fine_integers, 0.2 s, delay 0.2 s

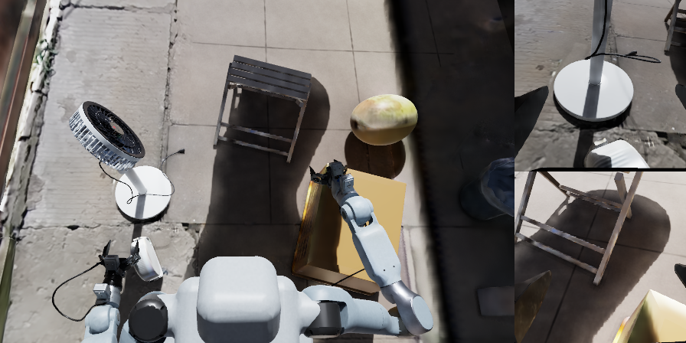R 547 -331 388, 79 22 -57, 27 -96 1, 101. L 259 417 332, 93 -3 -36, -1 -100 7, 100. Camera 11 5 1749, 34 -6 -94, -2 -100 5
54671,-33145,38805,-26573,-3772,-13989,10140,25889,41731,33229,25370,562,17416,10040

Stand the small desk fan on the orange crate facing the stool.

54672,-33145,38805,-26573,-3772,-13989,10140,17574,37334,27367,27820,3972,15147,10126
